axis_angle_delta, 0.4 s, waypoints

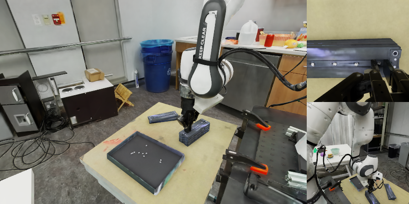R 407 -51 -47, 0 1 -100, 25 97 1, 15. Camera 180 489 398, 54 -70 -47, -81 -59 -4

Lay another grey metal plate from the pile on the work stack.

position: -0.1 0.0 1.5; rotation: -0.64 0.60 -0.48 0.5; gripper: 1.6
